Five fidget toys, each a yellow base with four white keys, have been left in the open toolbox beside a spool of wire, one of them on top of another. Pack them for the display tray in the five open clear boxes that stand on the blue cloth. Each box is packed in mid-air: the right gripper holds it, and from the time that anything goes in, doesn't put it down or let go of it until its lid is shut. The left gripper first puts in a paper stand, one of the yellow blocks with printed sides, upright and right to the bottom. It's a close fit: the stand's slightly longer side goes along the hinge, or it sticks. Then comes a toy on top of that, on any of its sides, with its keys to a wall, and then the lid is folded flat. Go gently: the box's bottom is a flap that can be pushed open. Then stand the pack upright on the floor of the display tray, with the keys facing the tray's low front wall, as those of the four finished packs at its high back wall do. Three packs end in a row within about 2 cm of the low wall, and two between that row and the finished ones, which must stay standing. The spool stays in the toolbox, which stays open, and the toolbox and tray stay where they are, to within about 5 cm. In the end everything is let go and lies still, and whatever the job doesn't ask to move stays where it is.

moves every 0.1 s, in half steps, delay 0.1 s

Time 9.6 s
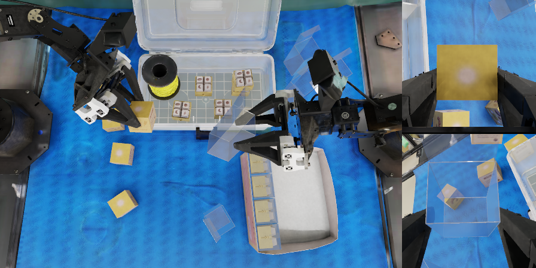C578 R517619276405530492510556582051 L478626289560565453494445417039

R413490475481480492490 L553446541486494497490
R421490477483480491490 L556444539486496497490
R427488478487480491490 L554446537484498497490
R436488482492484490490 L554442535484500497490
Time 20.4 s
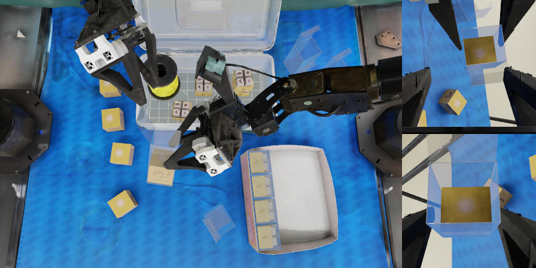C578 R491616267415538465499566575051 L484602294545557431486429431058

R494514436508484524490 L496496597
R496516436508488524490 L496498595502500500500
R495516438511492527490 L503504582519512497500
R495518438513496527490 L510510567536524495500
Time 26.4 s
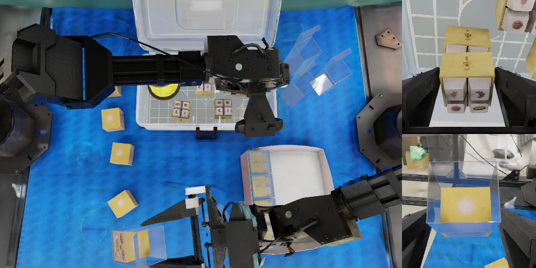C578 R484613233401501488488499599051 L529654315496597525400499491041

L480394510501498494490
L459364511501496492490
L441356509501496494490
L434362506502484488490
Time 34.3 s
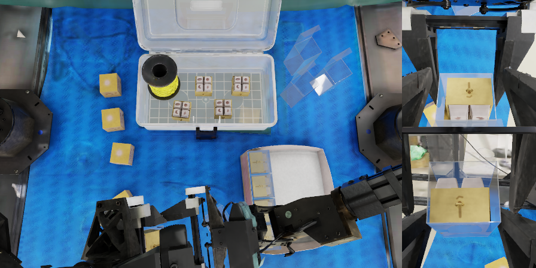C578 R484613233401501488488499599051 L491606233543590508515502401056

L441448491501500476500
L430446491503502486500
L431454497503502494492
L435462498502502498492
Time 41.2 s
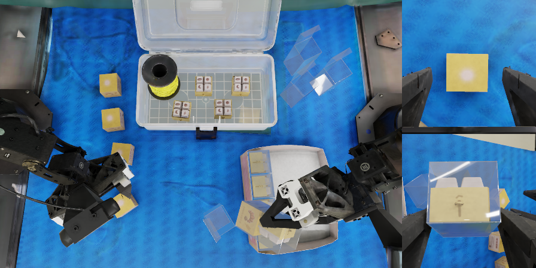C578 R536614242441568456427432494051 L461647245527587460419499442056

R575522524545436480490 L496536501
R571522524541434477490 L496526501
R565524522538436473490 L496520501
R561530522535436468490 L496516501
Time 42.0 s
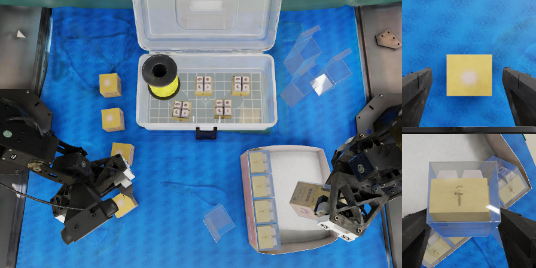C578 R559621249499595470454473415051 L461651245530587460418501442056

R535542509519436445490 L496516501
R531542506517438440490 L496516501
R526544505514444439490 L496516501
R522546504512450439490 L496516501
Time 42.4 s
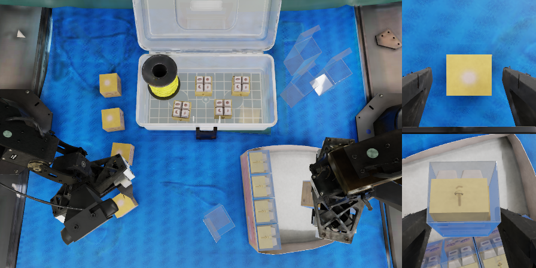C578 R564628251541591491489495401051 L461651245529587460418501442056

R516556503508466447490 L496512501
R514562503507478454490 L496508501
R512560502505488464490 L498504502
R512552502502494470490
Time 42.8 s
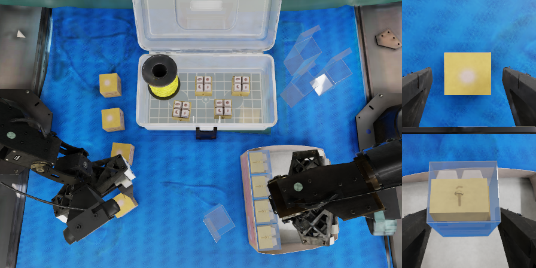C578 R565638251563578502505499400051 L461652245528587460418500442056

R510536500500498478490
R510520502501500484490
R508510501500500490490
R510504502500500492490
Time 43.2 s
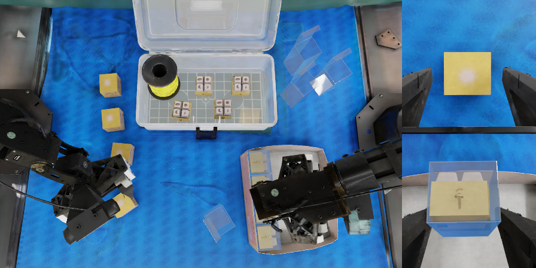C578 R565642251567574504506500400051 L461653245528587460418500442056

R508504501500500492490
R507504503500500492490
R507502503500500492490
R509502504500500492490
R509502504500500492490
R509502504500500492490
R509502504501500492490
R509502504501500492490
R509502504501500492490
R509502504500500492490
R509502504500500492490
R507502503
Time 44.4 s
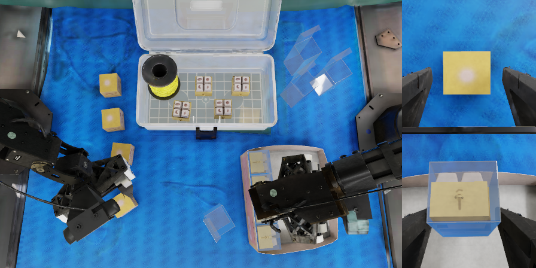C578 R565642251568573504506499400051 L461653245528588460418500442056

R507502503
R508502501
R507502503
R506502501
R504502503
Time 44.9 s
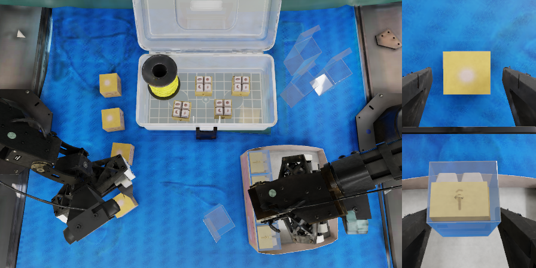C578 R566643251569572504506499400051 L461653245528588460418500442056

hold
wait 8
R504504499
R504506499500500498490
R507518497501500494490
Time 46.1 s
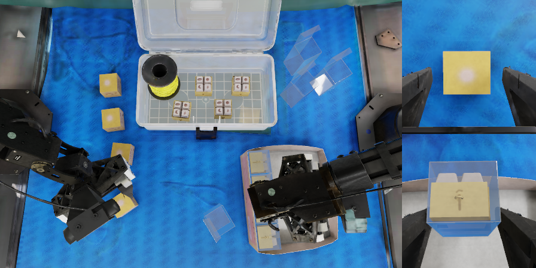C578 R567643251570571504506499400051 L461653245528588460418500442056

R509528496502500490490
R511536496501500492490
R511540498501500494490
R509540498
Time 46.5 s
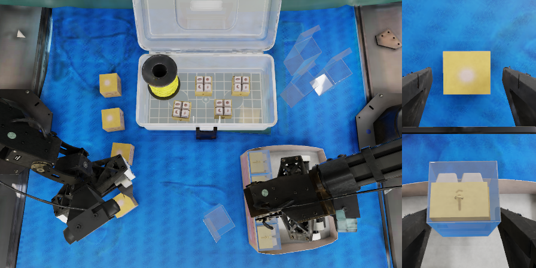C578 R568649251574567504505500400051 L461653245528588460418500442056

R507538497
R505532497
R503526496
R501516496
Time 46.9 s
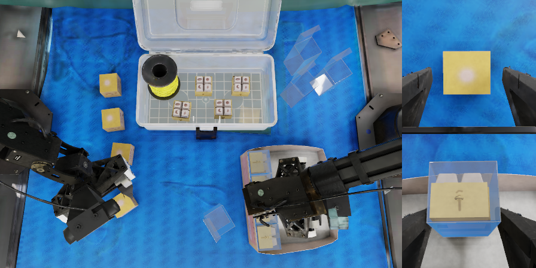C578 R569654251575566504505500400051 L461653245528588460418500442056

R503510496
R503510496500498500514
R501508496500498500505
R501506496
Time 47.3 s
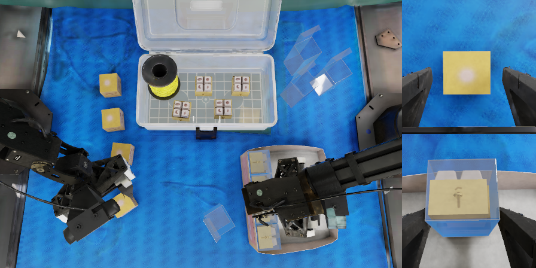C578 R569655251575566504505500400056 L461653245528588460418500442056

R501502496
R501502496
R501500496
R501500496
R501500496
R501500496
R499494496499498504500
R497486495
R495460495497498507500
R493436495496498511500
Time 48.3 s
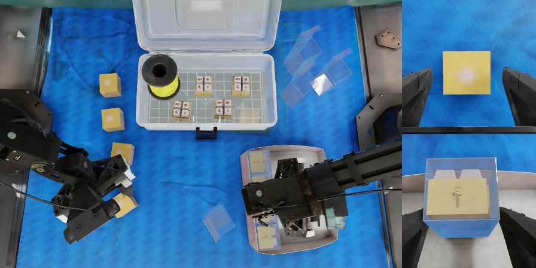C578 R569654251575566504506500400056 L461653245528588460418500442056

R485422493492510519500
R479420492487522524500
R463432493475552534507
R448446496466574540507
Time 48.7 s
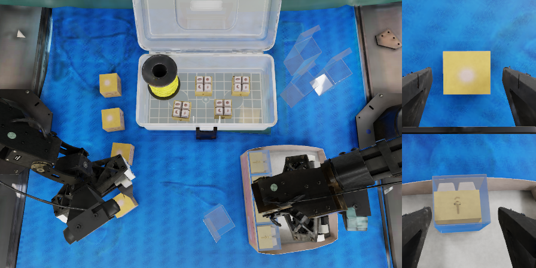C578 R566642249566575490495492400058 L461653245528588460418500442056

R438458503463594544505
R438460505463602544500
R441462513466606540500
R441462519469608537500
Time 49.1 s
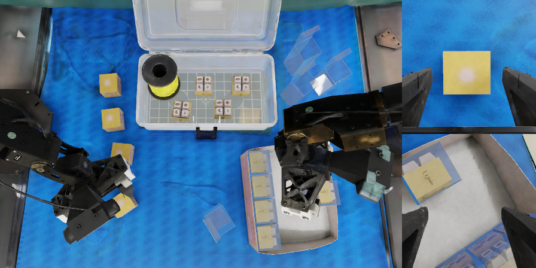C578 R558637251532580449453467418062 L461653245528588460418500442056

R447464531471610533500
R450466539472612531500
R455466553472614527500
R460468562471616525500
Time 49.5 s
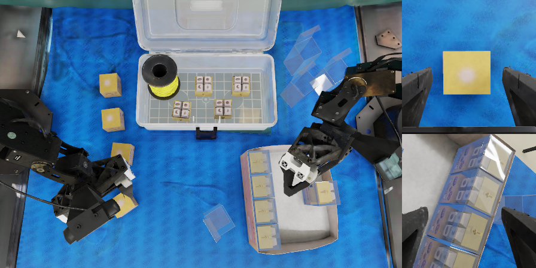C578 R549630257468568434423441476062 L461653245528588460418500442056

R471470578470616521500
R479472588470616517500
R493478602466616510500
R504482607462614507500
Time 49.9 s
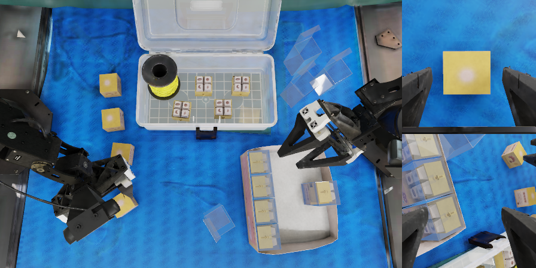C578 R546625272423552464437433539062 L461653245528588460418500442056

R520488610456610508500
R530492611453608509500
R545502608449602509500
R533504573464568509500
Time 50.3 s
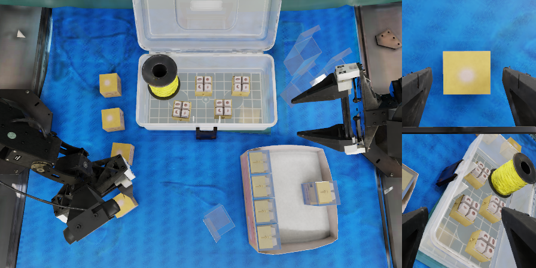C578 R551622288410543502476446581062 L461653245528588460418500442056

R537504574469566514500
R557510586462578515500
R577516598450592515500
R593526591446598508500
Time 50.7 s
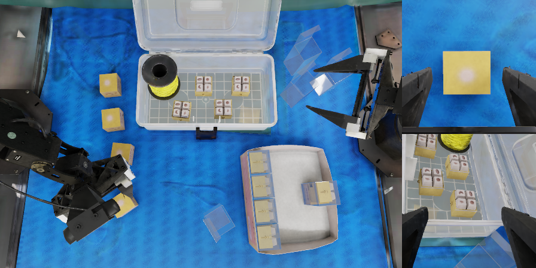C578 R562623304416539537529475592062 L461653245528588460418500443056

R602534584443600499500
R600538564449590488500
R592536552456584484500
R563532534470562484500
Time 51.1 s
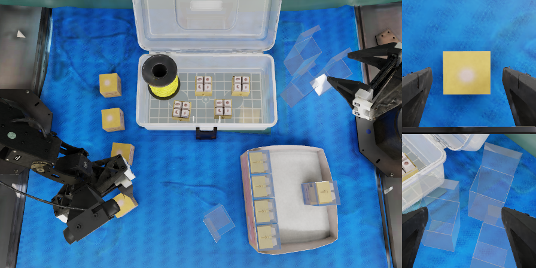C578 R580631316446558561575500567062 L461653245528588460418500443056

R541530522482542486500
R516518511494520491500
R503510507499510496500
R499502506
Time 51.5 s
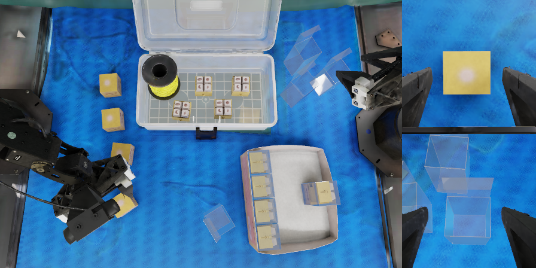C578 R585636318459566563585502553062 L461653245528588460418500443056

R499500506
R501500506505502497500
R501498506505502497500
R499498506
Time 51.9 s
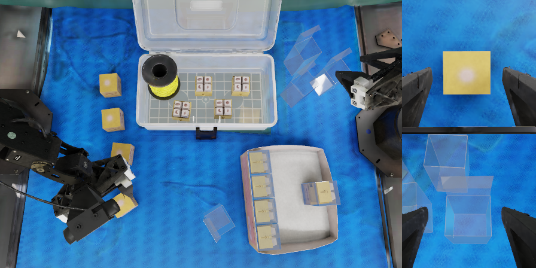C578 R585636318459566563585502553062 L461653245528588460418500443056

R499496506
R499496506
R499498506
R499498506
R499496506
R499498506
R499498506
R499496506
R499496506505502497500
R499498506505502495500
R499496506
R499496506
R497496506
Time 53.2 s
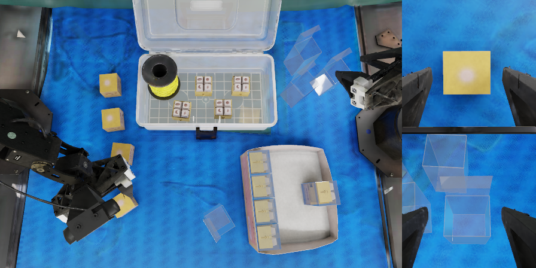C578 R585636319460566564585501552062 L461653245528588460418500443056

R497496504
R497496506
R497496506
R497496504
R499496506
R497496504
R497496504
R497500506 L500504500
R499504508 L498508502
R500520510 L498520502
R502536513503504494500 L495532503
R502550511503504494500 L495540503
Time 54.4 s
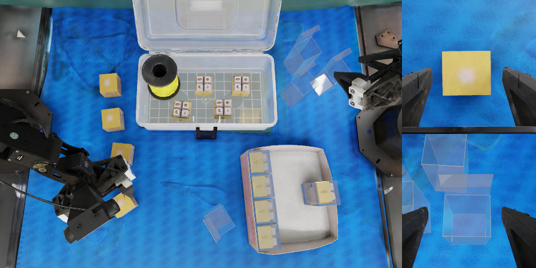C578 R585639319460566564585502552062 L460655245528587460418501443056

R502560509505502495500 L497546504
R503560507505500495500 L496542501
R501556504505498493500 L498534502499494504500
R501542504505498493500 L498522502499494504500
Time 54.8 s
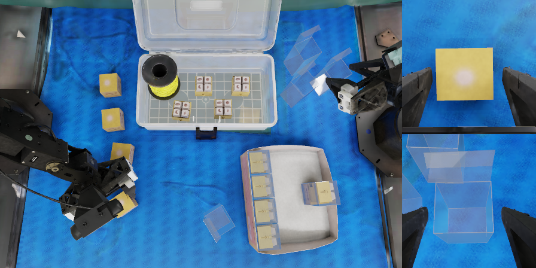C578 R585650319461566564586503550062 L460662245528587460418500443056

R501534504505496493500 L496514501
R501520504505496495500 L496506501500500502492
R501510504505498495500 L498504502500500500492
R501504504505500497492 L498504502500500500484
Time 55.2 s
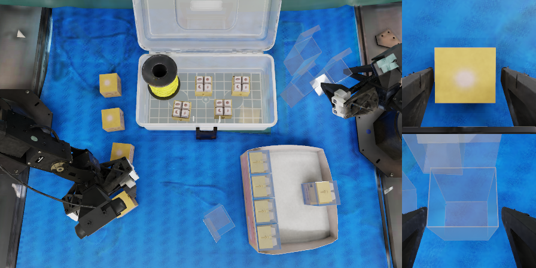C578 R585654319461566564586501552062 L460663245528587460418500442049

R501502506503500496492 L496504501500500502484
R501500504503500496484 L496502501500498502484
R503500505505500497484 L496502501500498502484
R503498507505500497484 L496502501500500502492
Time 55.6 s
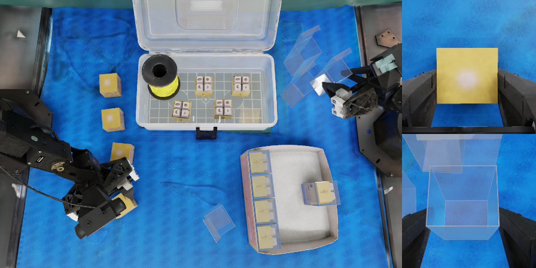C578 R585655319461566564586501552051 L460664245528587460418500443039

R501498506505500497492 L496502501500500502492
R501500504503500496492 L498502502502498500492
R501498504505500497492 L500494500500498500490
R501498506 L504486499
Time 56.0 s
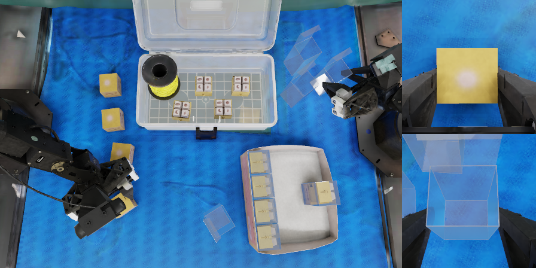C578 R585655319461566564585501552051 L460664245528588461418500442039

R499494506504502499490 L506458501497500495490
R495488505504502501490 L509432508497502493490
R491472506504502503490 L507416528495496495490
R485458505503500505490 L501414547494492497490
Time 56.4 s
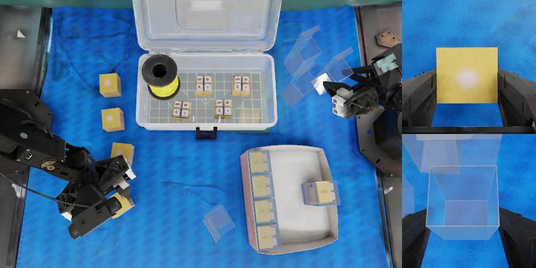C578 R585654320461566564586501551051 L459657246528587460418499443039

R487438506503502505490 L502428555492484499490
R493426507 L502442553487476502490
R495404505502506502490 L508454546485472503490
R497386504501506504490 L508462542485470505490
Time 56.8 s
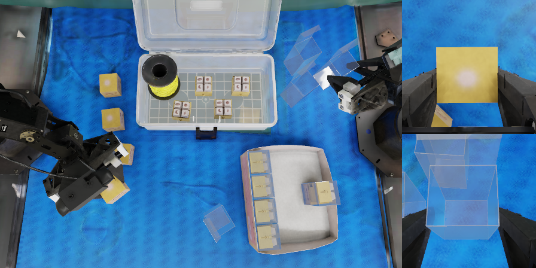C578 R583644320459564565585501553051 L459646255531585458424496435039

R495388503503502517490 L510468543485468505490
R492394500507496530490 L514468543485468505490
R486416497509490551490 L520468545485468505490
R482432497512484565490 L526466546483468505490
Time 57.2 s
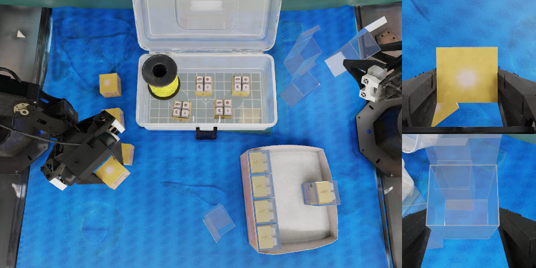C578 R583624320447555565583516554051 L460641263536583457439486422039

R473446493515482570490 L530464546483468505490
R468452488518480568490 L533464549483468505490
R450452474524476555490 L535466549483470505490
R440452470531478542490 L537468550483470505490
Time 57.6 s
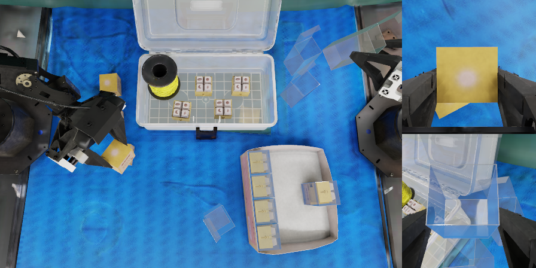C578 R578617317423522560563545564051 L465636271540580456454476414039

R424460459532476524490 L539468550482472507490
R415470453533476508490 L540470548482474507490
R402480447524472501490 L542470549483476505490
R391482441514468501490 L542470549483476505490
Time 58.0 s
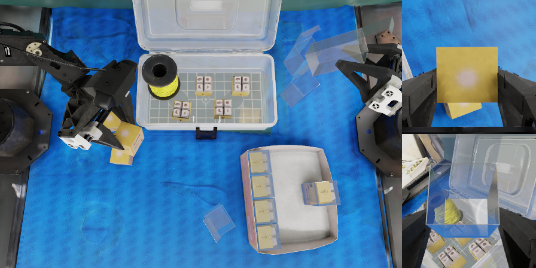C578 R564612309413504549546544578051 L470632280543578455469466411039

R380486436502464498490 L544470547483478505490
R375492431494462499490 L544470547483480505490
R371496429486458497490 L544468545481482503490
R369500428482456497490 L544466545481482503490
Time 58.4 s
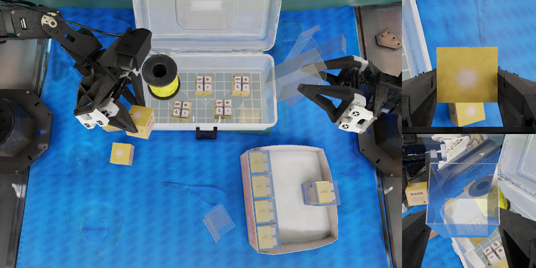C578 R544612298404508527527549583051 L477628287546575452481456412039

R371504431479456492490 L547466543481484503490
R371504431478456490490 L549464544481486503490
R374506433478458486490 L549464542481488503490
R378508436479460484490 L549462540482488501490
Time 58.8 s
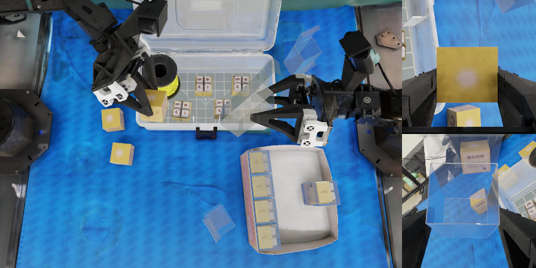C578 R523614286402518500511563577051 L484624294547571448490446417039

R387508440481462482490 L550460536480490500490
R393508443485464481490 L551456534480494500490
R403506451492470480490 L550452528478496500490
R412504457495474481490 L549450521478498500490
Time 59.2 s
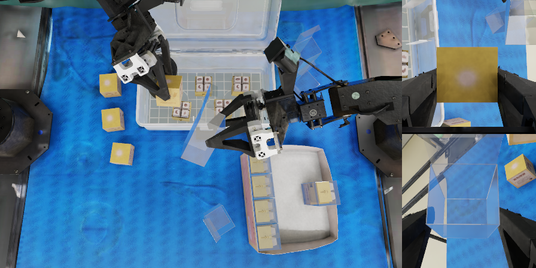C578 R505618275408530477507573568051 L492619299548566441495436424039

R427500466500480480490 L545444511476502499490
R440498470504484480490 L541442500475506501490
R457496480509488485490 L534440484477508502490
R469492482510490490490 L526440472477512502490
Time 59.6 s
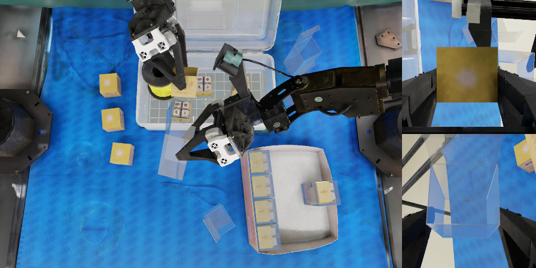C578 R495620272415543469513573567051 L498612299544558431496425434039

R481488484507492495490 L514444458480514500490
R486486489506494499490 L508448447482516499490
R490484490 L499458439488512498490
R491486492 L492470433492510499490
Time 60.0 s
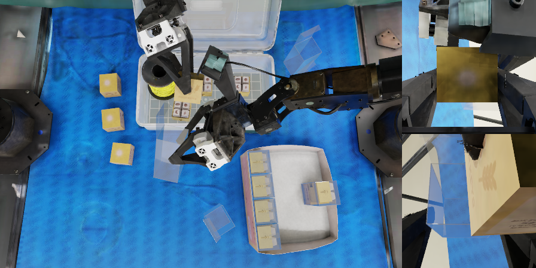C578 R494621271418548469515570570051 L500606292537551423493418443039

R491486492 L484478434496506497490
R491486492 L474480434
R491484492 L473484450
R491484492 L472492466
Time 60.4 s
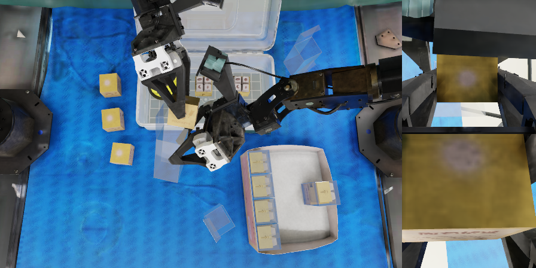C578 R494621271418548469514570570051 L496606282534550421493417444039

R491484492 L481498482
R491484492 L488502490499500494490
R491484492 L493496493499500494490
R491484492 L495490495
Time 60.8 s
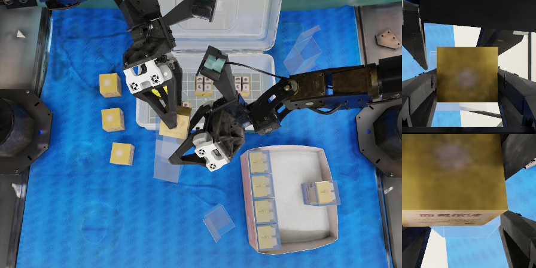C578 R494621271418548469514570570051 L494609280535550421493417445039

R495490493 L497486495
R497494495 L499484496
R498496498 L499482496501500494490
R498496498 L499480496501500494490
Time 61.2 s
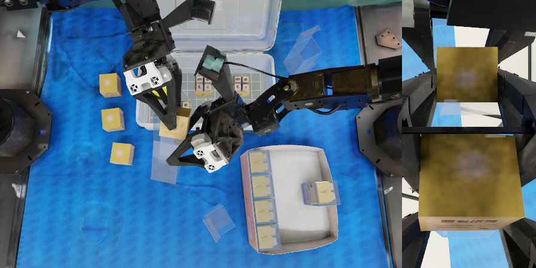C578 R493619270417547469513570570051 L494610280535550421494417445039

L499482496501502494490
R498496498 L497482495501502494490
L497482495
L499482496499500494490
L497482495
L499482496501502494490
L499482496501502494490
L499482496501502494490
L499480496501502494490
L499482496501500494490
L499482496501500494490
L499480496501500494490
L499480496499502494490
L499480496499502494490
L499480496501502494490
L501482496501500494490
L501480496501500494490
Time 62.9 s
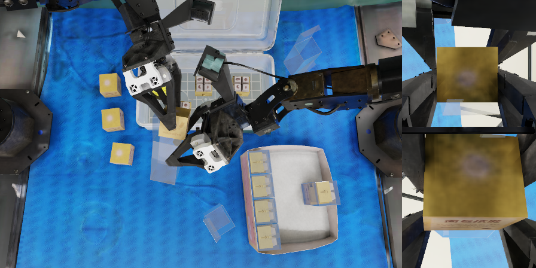C578 R493619270417547468513570570051 L494610280535550421494417445039

L499482496501500494490
L499480496501500494490
L499480496501500494490
L499480496499502494490
L493472497499502494490
L486464497501502494490
L486460499501500494490
